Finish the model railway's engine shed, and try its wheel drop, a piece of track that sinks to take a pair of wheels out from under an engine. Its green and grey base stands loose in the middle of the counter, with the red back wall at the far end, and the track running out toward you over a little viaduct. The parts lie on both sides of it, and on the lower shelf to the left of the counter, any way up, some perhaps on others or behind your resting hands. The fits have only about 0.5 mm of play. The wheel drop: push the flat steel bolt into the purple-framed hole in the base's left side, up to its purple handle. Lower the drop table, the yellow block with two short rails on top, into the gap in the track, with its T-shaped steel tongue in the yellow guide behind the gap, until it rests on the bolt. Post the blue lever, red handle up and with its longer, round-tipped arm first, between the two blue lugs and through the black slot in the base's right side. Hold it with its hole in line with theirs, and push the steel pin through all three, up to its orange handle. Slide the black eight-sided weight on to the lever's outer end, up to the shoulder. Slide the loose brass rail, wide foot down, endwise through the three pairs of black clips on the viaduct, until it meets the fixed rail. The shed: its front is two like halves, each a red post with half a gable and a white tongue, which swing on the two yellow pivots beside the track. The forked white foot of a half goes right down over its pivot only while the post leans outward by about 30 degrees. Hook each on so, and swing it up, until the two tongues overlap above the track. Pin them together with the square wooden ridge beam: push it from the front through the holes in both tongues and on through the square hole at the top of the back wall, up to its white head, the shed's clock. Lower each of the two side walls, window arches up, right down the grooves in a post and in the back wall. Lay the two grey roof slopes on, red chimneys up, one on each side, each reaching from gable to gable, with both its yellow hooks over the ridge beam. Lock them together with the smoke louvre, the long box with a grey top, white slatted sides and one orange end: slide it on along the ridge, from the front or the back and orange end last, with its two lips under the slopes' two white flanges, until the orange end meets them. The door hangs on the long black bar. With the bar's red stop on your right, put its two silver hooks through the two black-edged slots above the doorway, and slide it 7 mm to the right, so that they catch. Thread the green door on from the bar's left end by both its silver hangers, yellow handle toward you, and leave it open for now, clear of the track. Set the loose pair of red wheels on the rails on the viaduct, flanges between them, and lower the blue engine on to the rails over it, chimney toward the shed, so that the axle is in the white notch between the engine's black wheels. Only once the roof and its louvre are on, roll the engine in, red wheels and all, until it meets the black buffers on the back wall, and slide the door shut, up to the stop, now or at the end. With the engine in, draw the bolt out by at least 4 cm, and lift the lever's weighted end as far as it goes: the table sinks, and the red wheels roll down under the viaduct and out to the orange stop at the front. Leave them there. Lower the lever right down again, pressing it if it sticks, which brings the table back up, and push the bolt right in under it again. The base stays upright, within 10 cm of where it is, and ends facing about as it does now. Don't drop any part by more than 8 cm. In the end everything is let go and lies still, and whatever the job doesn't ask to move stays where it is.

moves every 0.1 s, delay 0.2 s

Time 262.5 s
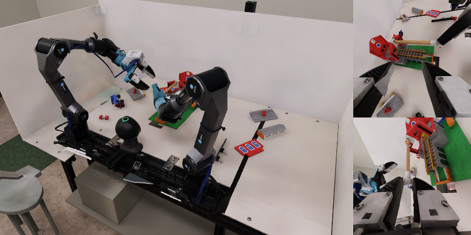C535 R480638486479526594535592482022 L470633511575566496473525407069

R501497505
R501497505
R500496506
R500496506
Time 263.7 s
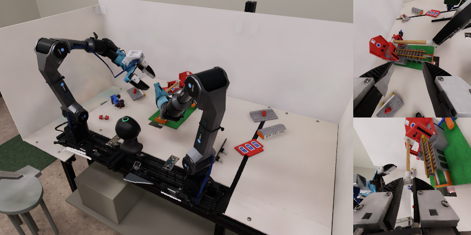C535 R481638488479527594535592482022 L470633511575566496473525407069

hold
R505498510
R510498519
R515497526
R523494532503503501490
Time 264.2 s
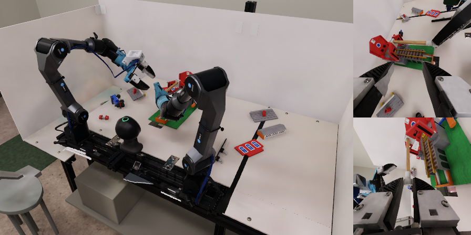C535 R480639489477528593535592481022 L470633511575566496473525407069

R530490536504506502490
R534487538505507504490
R530486529505508504490
R529485527505508505490
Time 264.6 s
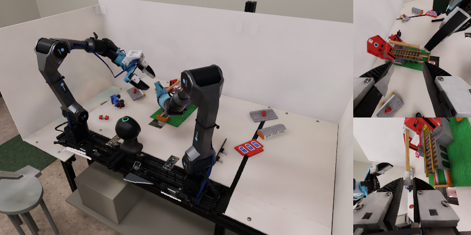C535 R481641496473531591540590482022 L470633511575566496473525407069

R528485526504507504490
R528485527504507504490
R526485523504507504490
R525485520505507505490
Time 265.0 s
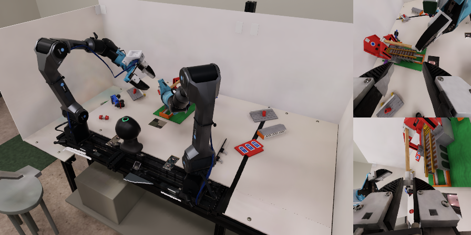C535 R484641502473531591540590482022 L470633511575566496473525407069

R525485519505507504490
R525485519504507504490
R525484520505508504490
R525484520505508505490
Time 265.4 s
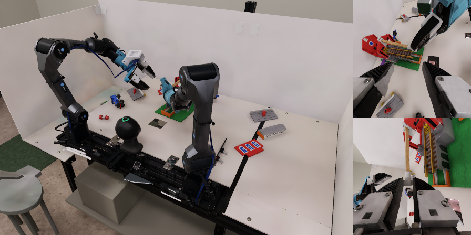C535 R486641505473531591540590482022 L470633511575566496473525407069

R525484519505508504490
R525484518505508505490
R524484515504507504490
R523484513504507505490
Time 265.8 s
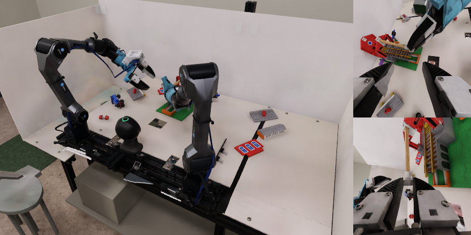C535 R487642508473531591540590482022 L470633511575566496473525407069

R522485512504507504490
R521485511504508504490
R521485511504508504490
R521485511505507504490
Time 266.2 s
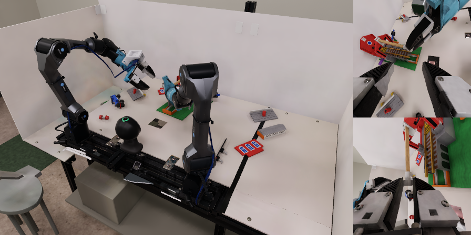C535 R488641508473530591539590482022 L470633511575566496473525407069

R521485511504507504490
R521485511504508504490
R521485511504508504490
R521485511504508504490
R521485511504508504490
R521485511504507504490
R521485511505507504490
R500500500500500500490
hold
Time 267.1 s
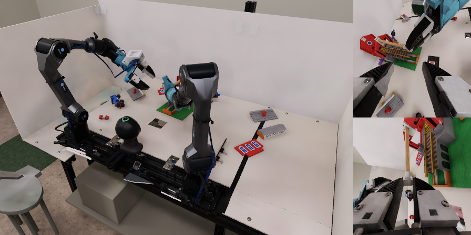C535 R488641508473530591539590482022 L470633511575566496473525407069

R503498501
R503498502
R508495508501505502490
R511492513502508503490
R512491513502508503490
R516490515502510504490
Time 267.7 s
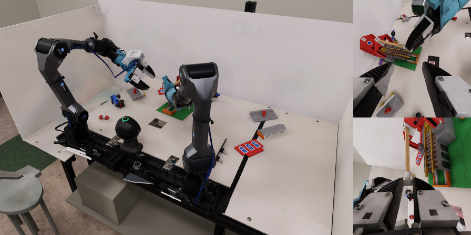C535 R488642509473531591539590481022 L470633511575566496473525407069

R520488516503511504490
R523487517503512504490
R526486518503512505490
R528485517504512505490
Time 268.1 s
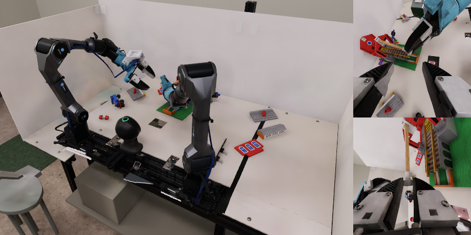C535 R486642510475532592539590480022 L470633511575566496473525407069

R529484517504512505490
R530484517504513505490
R530484516504513505490
R529485514505511505490
